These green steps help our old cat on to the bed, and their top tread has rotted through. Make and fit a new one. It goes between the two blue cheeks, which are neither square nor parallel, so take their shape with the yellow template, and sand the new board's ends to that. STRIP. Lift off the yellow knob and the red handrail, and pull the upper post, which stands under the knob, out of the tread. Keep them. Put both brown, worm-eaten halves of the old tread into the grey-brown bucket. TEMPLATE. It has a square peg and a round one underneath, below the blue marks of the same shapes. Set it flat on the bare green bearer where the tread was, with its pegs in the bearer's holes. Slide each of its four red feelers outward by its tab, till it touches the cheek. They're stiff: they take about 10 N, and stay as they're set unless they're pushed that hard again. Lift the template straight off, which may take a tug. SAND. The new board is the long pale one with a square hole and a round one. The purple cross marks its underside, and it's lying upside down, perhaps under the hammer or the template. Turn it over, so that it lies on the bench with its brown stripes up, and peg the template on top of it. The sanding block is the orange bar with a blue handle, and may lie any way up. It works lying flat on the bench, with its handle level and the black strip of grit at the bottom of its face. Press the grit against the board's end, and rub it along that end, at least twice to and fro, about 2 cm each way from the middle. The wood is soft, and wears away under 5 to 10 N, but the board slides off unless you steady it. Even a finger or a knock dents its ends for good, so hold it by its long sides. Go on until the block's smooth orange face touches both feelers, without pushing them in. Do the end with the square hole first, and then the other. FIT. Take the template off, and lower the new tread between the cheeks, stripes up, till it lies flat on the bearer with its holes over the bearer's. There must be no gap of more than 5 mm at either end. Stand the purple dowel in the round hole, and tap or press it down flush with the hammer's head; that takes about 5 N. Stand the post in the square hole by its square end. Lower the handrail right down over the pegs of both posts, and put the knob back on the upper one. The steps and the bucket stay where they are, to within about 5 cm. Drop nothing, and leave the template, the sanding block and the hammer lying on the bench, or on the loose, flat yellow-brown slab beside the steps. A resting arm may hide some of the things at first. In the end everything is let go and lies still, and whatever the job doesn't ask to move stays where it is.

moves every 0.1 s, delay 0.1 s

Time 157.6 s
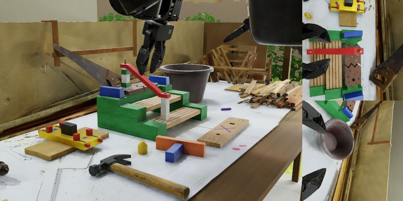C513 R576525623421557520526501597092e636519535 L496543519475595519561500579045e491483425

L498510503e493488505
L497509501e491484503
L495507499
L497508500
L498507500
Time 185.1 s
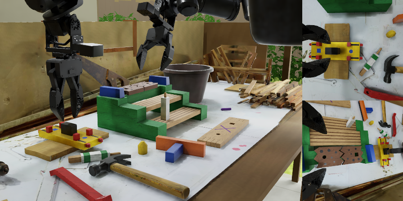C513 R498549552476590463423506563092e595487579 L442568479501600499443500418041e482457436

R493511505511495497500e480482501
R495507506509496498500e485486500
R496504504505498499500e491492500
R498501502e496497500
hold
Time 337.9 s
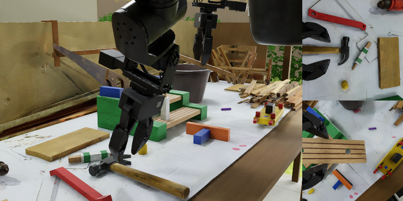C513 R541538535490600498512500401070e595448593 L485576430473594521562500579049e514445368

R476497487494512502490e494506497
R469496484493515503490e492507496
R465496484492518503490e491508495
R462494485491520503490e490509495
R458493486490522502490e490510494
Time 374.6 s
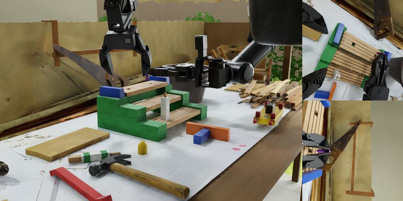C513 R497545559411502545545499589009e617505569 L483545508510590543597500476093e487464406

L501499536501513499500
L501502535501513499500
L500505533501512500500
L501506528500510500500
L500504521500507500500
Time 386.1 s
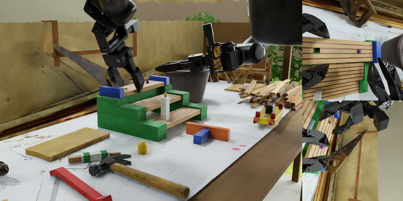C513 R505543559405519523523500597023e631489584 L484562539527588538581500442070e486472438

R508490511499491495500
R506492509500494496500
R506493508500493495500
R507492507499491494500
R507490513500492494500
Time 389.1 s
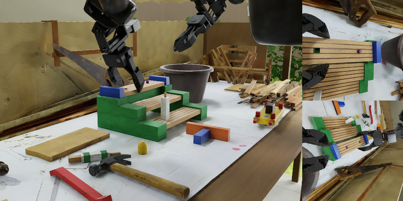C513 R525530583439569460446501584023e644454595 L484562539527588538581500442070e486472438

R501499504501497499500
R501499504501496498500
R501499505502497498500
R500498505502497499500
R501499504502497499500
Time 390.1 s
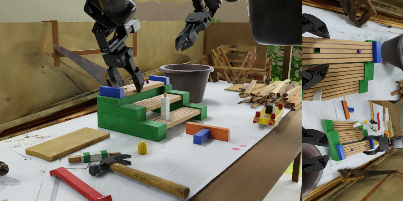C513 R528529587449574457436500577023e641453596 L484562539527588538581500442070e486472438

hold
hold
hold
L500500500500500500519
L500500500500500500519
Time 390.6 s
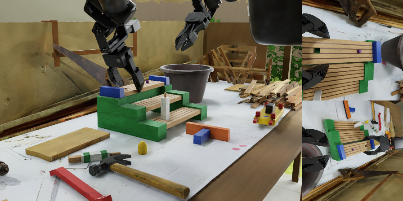C513 R528529588449575457436500576023e641453596 L484562539527588538581500442071e486472438

L500500500500500500516
L500500500500500500507
L500500500
L500499500
L500499500
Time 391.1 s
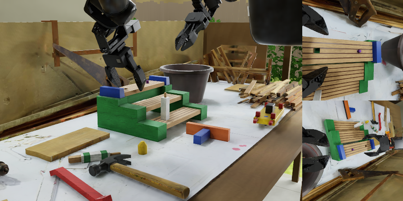C513 R528529588449575457435500576023e641453596 L484562539528588538581500442088e486471437

L499500500
L497491497
L496482495
L495474484500492501500
L495470473499486501500
L498478466499486501500
L499485467500487501500
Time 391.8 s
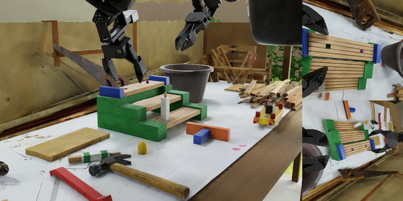C513 R528529588449575457435500576023e641453596 L482553530522589540588499453088e485468428

L502492466500488500500
L501495465499488501500
L501497464499487501500
L502498465499488500500
L502500464499488500500
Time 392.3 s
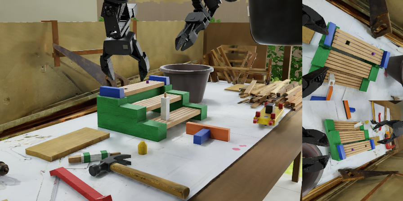C513 R528529588449575457435500576023e641453596 L483550512511590543597500475088e487466410

L502501464499487500500
L502502464499487500500
L501503464499487500500
L501503464499487500500
L502504464499488500500
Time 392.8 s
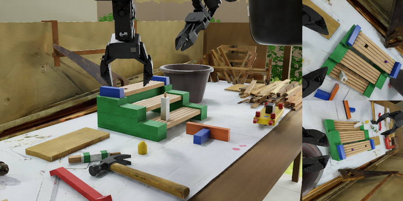C513 R528529588449575457435500576023e641453596 L483551494501591542600500499088e493463394

L502505465499488500500
L502506464498487500500
L502506464498487500500
L503508464499487500500
L504510462499487499500
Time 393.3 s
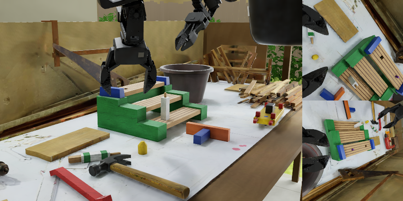C513 R528529588449575457435500576023e641453596 L484553476490591540597501523088e500456381

L505510461498488498500
L504510462498487499500
L504511463498487499500
L505513463498487498500
L504513464498487499500
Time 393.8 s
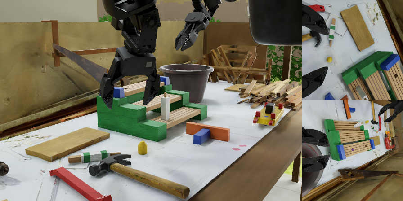C513 R528529588449575457435500576023e641453596 L484557458483592535590500545088e509447372

L505514463498487499500
L505515464499487498500
L504517465499487498500
L503519466498488499500
L503517470498489499500
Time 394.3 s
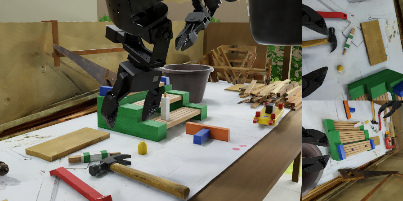C513 R528529588449575457435500576023e641453596 L485564442477593529577500564088e514441368

L502513478499492499500
L500513485499493499500
L500514489499494499500
L500513493499495499500
L500510494499496500500
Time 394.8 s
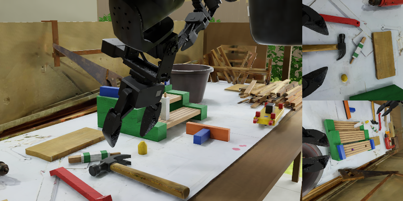C513 R528529588449575457435500576023e641453596 L485571433474594524568500574088e514441368

L499508496500497500500
L500508495500497499500
L500507495500497500500
L500507496500497500500
L501507496
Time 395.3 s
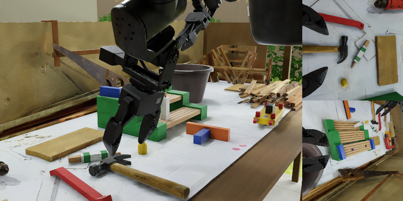C513 R528529588449575457435500576023e641453596 L485575431473594522563500578088e513443368

L500504497
L500502499
hold
hold
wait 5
L498508500500499500462
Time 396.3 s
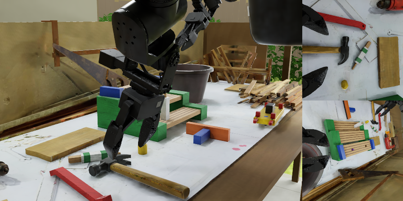C513 R528529588449575457435500576023e641453596 L485576430473594521562500578088e513444369

L496514501500499500462
L496514501500500500467
L497510501500501500484
L498508501
L499507501
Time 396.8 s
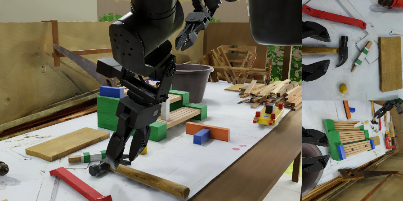C513 R528529588449575457435500576023e641453596 L483581431473594522562500578051e511448370

L500507501
L500507501
L499507501
L499507501
L499504500
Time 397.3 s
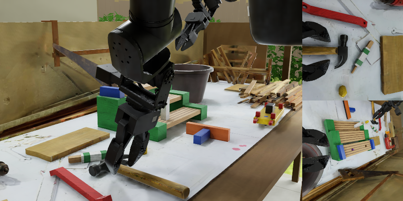C513 R528529588449575457435500576023e641453596 L483585431473594521562500578051e510451371

hold
hold
hold
hold
L500500500500500500460
L500500500500500500460
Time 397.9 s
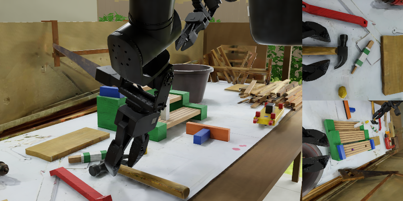C513 R528529588449575457435500576023e641453596 L483585431473594522562500578043e510452371

L500500500500500500467
L500500500500500500485
L500500500500500500487
L500500500500500500487
L500500500500500500487
L500494500
L500488500
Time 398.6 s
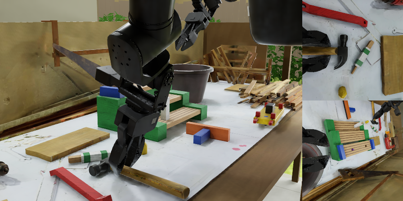C513 R528529588449575457435500576023e641453596 L483585431473594521562500578023e510451371

L502471509504499495490
L500455519509498491490
L497450532512498491490
L498452540513498491490
L503457548514498491490
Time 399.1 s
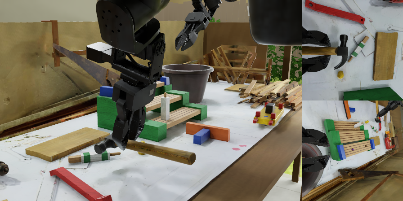C513 R528529588449575457435500576023e641453596 L486569438487594532558482579023e514442368

L503461551514498491490
L504470545512499492490
L503477539510499494490
L503480535508499494490
L502486525506500496490
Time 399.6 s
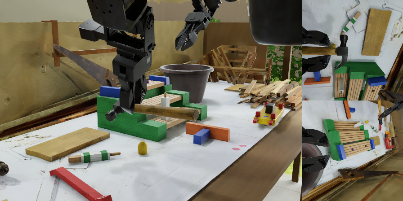C513 R528529588449575457435500576023e641453596 L490555459500587549550457575023e513442369

L500486526507500497490
L503485531508499495490
L505482537510499494490
L503487525507499497490
L502488525506499497490
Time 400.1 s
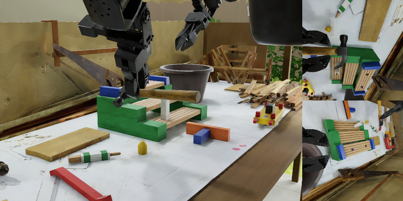C513 R528529588449575457435500576023e641453596 L492548473507580560544444570023e510446371

L504486533508499495490
L505483539510499494490
L502488526507499496490
L502488526507499497490
L504487533509499496490
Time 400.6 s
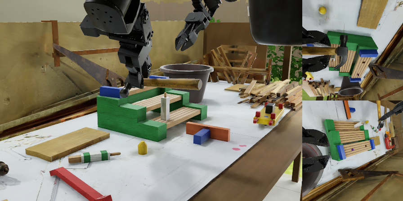C513 R528529588449575457435500576023e641453596 L495543487512571570537432563023e506451375

L507485539510499495490
L504489526507500496490
L503489526507500496490
L503488533509499496490
L506485540511499495490
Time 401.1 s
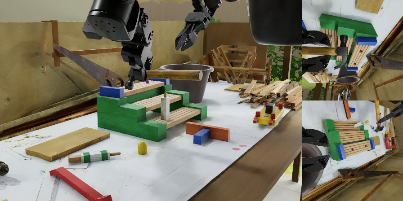C513 R528529588449575457435500576023e641453596 L497539501516561578530422554023e502457379

L505490526507499496490
L505492526507499496490
L505490533509499496490
L508489538511499495490
L505492526507499496490
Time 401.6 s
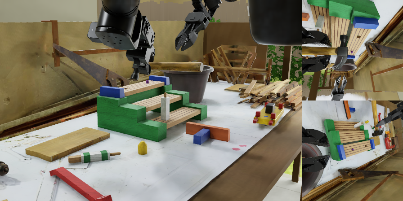C513 R528529588449575457435500576023e641453596 L500535516518547586523413543023e499465386

L505494526507499496490
L506492533509499496490
L509492538510499495490
L506494526507499496490
L505496526508499497490
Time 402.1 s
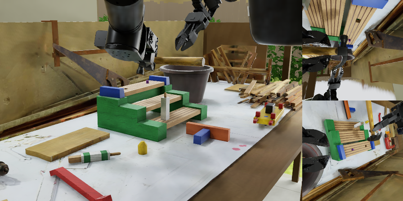C513 R528529588449575457435500576023e641453596 L504533531520534592515406531023e497474394

L505496533510499496490
L508497536510499495490
L506498526507499497490
L504503520506499498490
L503506517506500497490
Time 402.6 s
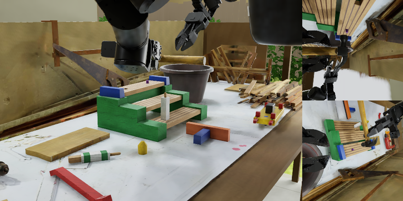C513 R528529588449575457435500576023e641453596 L506533545519519596509402518023e497484404

L503507515506500497490
L503505513505500498490
L503504511504499499490
L502502509503499499490
L502501507503500499490
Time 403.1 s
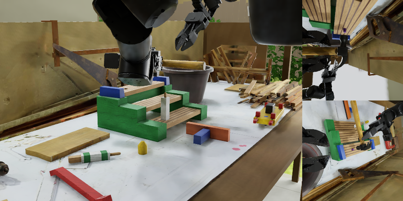C513 R528529588449575457435500576023e641453596 L507537551519512598506401511023e498490411

L501499507503500499490
L502499505
L502500503
L501502502
hold
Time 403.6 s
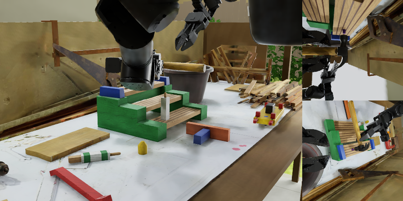C513 R528529588449575457435500576023e641453596 L507539552518509598505401509023e499492413

L501497502
L501495502
L501495502
L501495502
L501495502
L500496502
L500496501
L499497501
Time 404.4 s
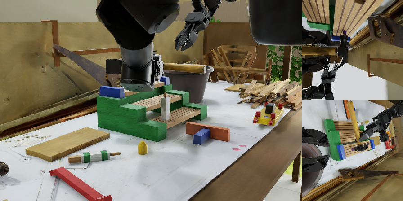C513 R528529588449575457435500576023e641453596 L508540552519509598505400508023e499492414

L499498501
hold
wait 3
L500504501
L500509502
L501512501499500499490
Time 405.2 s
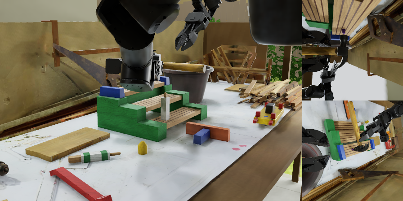C513 R528529588449575457435500576023e641453596 L507540553518508598505400507023e499492414

L502513498
L502512497498500500490
L501513497497500500490
L501515497497500500490
L501517496497500500490
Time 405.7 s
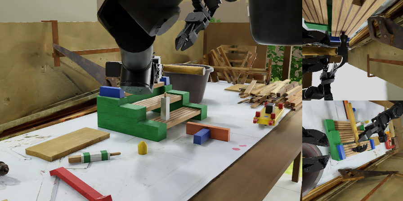C513 R528529588449575457435500576023e641453596 L507542554518508598504400507023e500493416

L501515495497500500490
L501516495496500500490
L501518495496500500490
L501518495496500500490
L500515495497500500490
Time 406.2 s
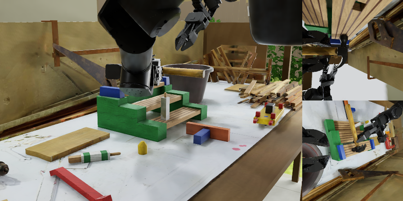C513 R528529588449575457435500576023e641453596 L507544554519509598504400509023e500494417

L501513495
L500513495497500501490
L500513495497500501490
L500512495497499500490
L501511496497499500490
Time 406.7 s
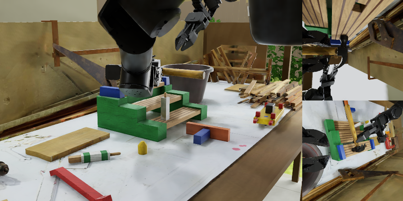C513 R528529588449575457435500576023e641453596 L507544554519509598505400508023e500494417

L501512495497500500490
L500512495
L500512495
L500511495
L500511495497500500490
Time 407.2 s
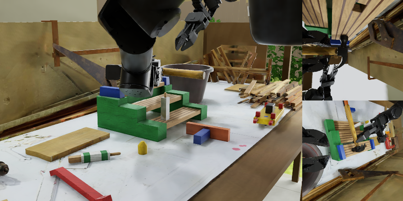C513 R528529588449575457435500576023e641453596 L507544554519509598504400508023e500494417

L500512495497500500490
L500512495
L500511495
L500511495
L500514495496499500490
L500517494495499501490
L500517494496500501490
L500516493496500500490
L499516493496499500490
L499516494496499500490
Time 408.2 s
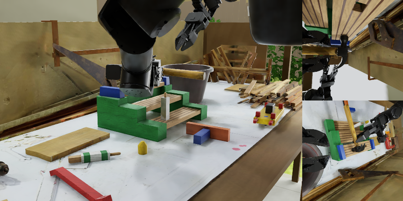C513 R528529588449575457435500576023e641453596 L507545554519510598505401509023e500494417

L499516494496499500490
L499516493496500500490
L499516493496500500490
L499516494496499501490
L499516494496499501490
L499516494496499500490
L499515494496499500490
L499516493496500500490
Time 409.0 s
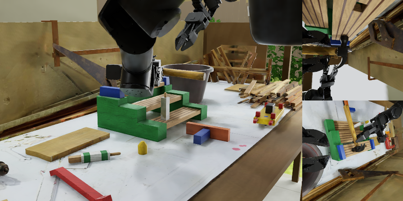C513 R528529588449575457435500576023e641453596 L508545554519510598505401509024e500494417

L499516493496500500490
L499516494496499500490
L499515494496499500490
L499515494496499500490
L499516494496499501490
L499516493496499501490
L499515493496500500490
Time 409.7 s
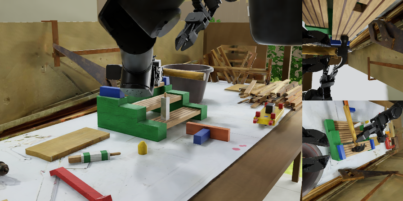C513 R528529588449575457435500576023e641453596 L508545554519510598505401509024e500494417

L499515493496500500490
L498515493496499500490
L499515494496499500490
L499515494496499500490
L499508493497500501490
L499500493497500501490
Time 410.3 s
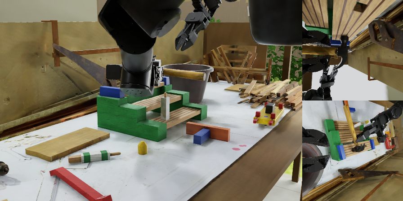C513 R528529588449575457435500576023e641453596 L508545554519510598504401510024e500494416

L499492494497499500490
L499485497
L504478482494501503490
L508472467490502505490
L507477462491502505490
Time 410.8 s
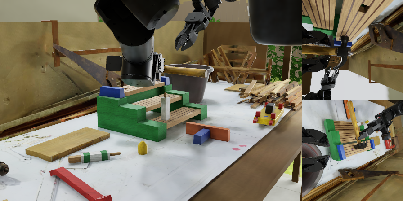C513 R528529588449575457435500576023e641453596 L509541547519522596507403521024e499489409

L506487464492502505490
L506495464491502505490
L504496477495501503490
L503498477495501503490
L504501470493502504490
